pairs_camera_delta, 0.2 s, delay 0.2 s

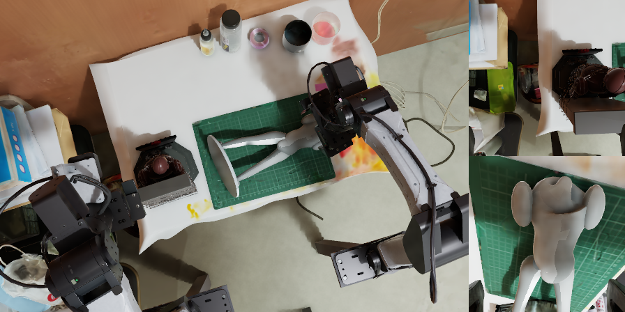R 176 -62 1067, -29 12 95, 46 89 2, 85. L -232 70 843, -14 -31 94, 96 -29 5, 98. Camera 1157, 1 -15 -99

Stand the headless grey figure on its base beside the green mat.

R: position x=-6 y=+12 z=+16 rotation rx=-4.3 ry=+0.0 rz=+2.3 grip=-1
